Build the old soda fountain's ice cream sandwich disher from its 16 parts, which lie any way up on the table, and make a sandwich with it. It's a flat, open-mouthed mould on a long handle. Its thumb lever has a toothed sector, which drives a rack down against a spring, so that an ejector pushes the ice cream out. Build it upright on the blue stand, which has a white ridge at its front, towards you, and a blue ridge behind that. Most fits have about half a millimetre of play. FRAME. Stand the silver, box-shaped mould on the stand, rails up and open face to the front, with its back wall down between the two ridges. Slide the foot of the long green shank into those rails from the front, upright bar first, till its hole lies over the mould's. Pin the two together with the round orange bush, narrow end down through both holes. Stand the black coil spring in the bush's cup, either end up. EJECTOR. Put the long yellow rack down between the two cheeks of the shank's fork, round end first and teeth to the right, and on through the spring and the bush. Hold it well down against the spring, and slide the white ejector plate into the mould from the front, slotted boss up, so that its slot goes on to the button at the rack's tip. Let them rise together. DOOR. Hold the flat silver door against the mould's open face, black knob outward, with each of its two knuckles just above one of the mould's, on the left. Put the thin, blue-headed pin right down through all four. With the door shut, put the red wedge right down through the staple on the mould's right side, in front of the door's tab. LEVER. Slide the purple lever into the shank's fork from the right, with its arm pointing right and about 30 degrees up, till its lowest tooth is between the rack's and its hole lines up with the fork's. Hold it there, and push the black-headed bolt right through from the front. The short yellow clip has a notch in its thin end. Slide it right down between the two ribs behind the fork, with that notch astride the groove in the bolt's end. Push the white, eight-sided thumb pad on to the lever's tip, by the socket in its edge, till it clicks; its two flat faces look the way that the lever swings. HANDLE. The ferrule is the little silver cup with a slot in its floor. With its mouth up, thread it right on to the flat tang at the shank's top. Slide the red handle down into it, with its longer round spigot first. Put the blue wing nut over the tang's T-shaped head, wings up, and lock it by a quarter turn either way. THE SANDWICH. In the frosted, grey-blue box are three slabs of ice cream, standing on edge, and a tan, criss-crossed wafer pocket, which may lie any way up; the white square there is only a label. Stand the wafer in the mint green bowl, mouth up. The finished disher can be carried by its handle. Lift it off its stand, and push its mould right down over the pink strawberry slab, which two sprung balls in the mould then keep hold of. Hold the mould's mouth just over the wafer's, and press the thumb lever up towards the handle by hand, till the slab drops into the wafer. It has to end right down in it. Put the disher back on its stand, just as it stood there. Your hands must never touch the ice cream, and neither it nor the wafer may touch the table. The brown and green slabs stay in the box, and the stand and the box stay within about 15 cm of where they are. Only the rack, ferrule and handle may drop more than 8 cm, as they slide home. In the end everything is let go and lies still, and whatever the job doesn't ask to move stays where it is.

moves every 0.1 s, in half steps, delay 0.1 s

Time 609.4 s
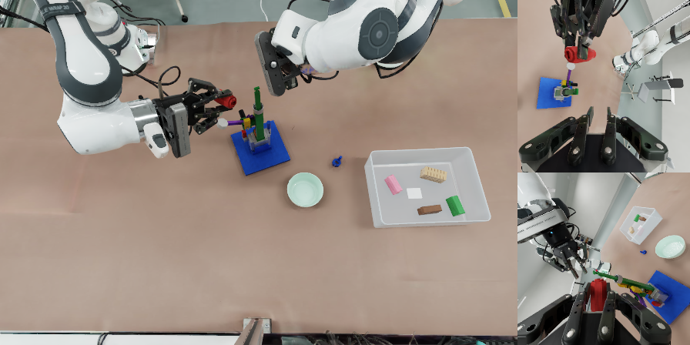C569 R476659360585527544504582443032e372597432 L496657383450570551466430563028e599591444

R539422537452494428490 L505494526571446509500
R533430535455498434490 L507492527571448509500
R529434533457500440490 L509492528571448509500
R525438533458504445490 L510488527568454510500
R523440532460506449490 L511486525564456510500
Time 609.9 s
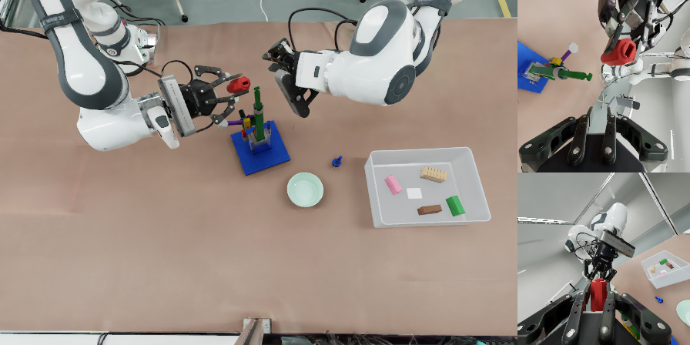C569 R485648363592502540533551421032e372596433 L498659387433545559454413515028e602591444

R518444532465506454490 L509486519556462512500
R517448531467506457490 L507484516548466512500
R517452531468508460490 L506482510540472512500
R517454531468508460490 L504480505532476509500
R517458531470508464490 L502478501524480510500
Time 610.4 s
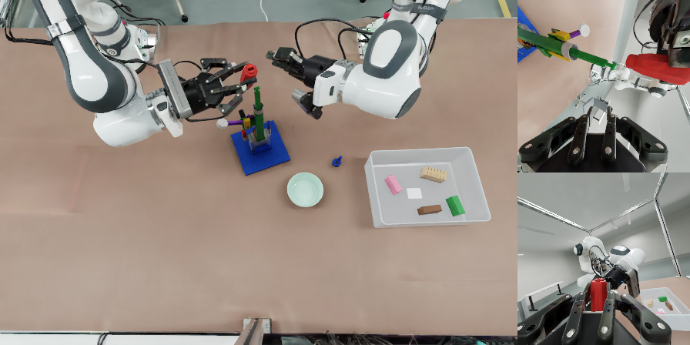C569 R490641364593485535537519409032e373596434 L500661391424527559455412482028e604590445

R515464530474508466490 L501476498522482510500
R512478528480506474490 L500476496517484510500
R507490523488502481490 L500478493513486510500
R504498521495500488490 L499478490508486510500
R502502517500498493490 L497476489507488509500
